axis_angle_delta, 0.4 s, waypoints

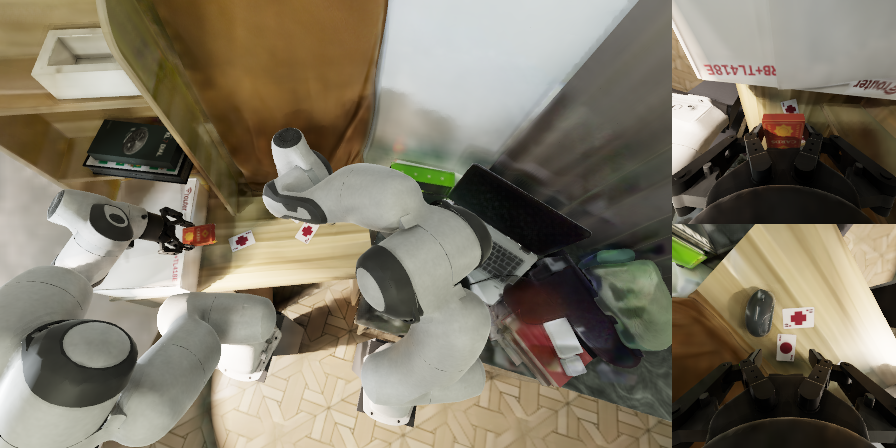R 421 191 142, 0 2 -100, -95 32 0, 73. L 200 468 180, 22 -42 -88, 91 41 3, 60. Camera -3 -39 1055, 37 9 -92, 25 -97 1

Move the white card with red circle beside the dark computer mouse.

right position: 2.7 7.3 -7.7; rotation: -0.25 0.09 -0.96 4.1; gripper: 7.3
left position: -2.7 8.4 -1.1; rotation: 0.64 0.77 -0.05 3.6; gripper: 3.2
